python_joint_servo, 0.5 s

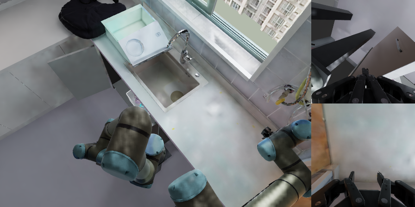R joints 82 -99 115 -116 -89 -8, 470 -141 944, 17 0 -99, 0 100 0, 60. L joints 215 -85 147 -128 -112 94, -146 359 686, 52 -11 -85, -49 78 -40, 1. Camera -132 8 1928, 26 34 -91, 80 -60 0
right.servo_j([1.424, -1.731, 1.999, -2.020, -1.559, -0.137])
right.gripper.move(0.060)
left.servo_j([3.756, -1.479, 2.562, -2.227, -1.953, 1.632])
left.gripper.move(0.001)

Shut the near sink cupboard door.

left.servo_j([3.744, -1.376, 2.572, -2.342, -1.958, 1.620])
left.gripper.move(0.000)
